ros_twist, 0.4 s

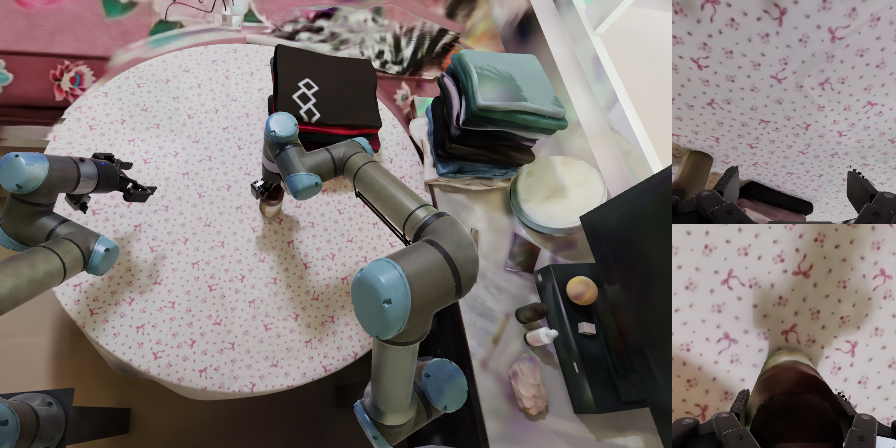R 563 -98 70, 0 0 -100, -54 84 0, 68. L 554 235 153, 43 -49 -76, 76 65 1, 87. Camera -8 2 1128, 39 -24 -89, -10 -97 21

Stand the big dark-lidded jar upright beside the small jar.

right_twist: {linear: {x: 0.000, y: -0.001, z: 0.026}, angular: {x: 0.00, y: 0.00, z: 0.00}}
right_gripper: {position: 0.028}
left_twist: {linear: {x: 0.000, y: 0.000, z: 0.000}, angular: {x: 0.00, y: 0.00, z: 0.00}}
left_gripper: {position: 0.088}
